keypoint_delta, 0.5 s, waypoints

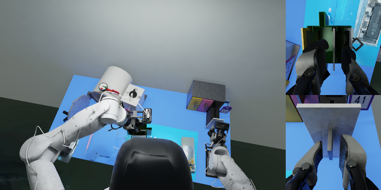R 425 1052 382, 18 37 91, 98 0 -20, 24. L -11 953 334, 50 86 -1, -1 0 -100, 17. Camera 1167, 1 87 48, 100 -1 0

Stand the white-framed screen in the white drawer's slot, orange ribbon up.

R500500500500500500500500500 L501545500500500505500500496
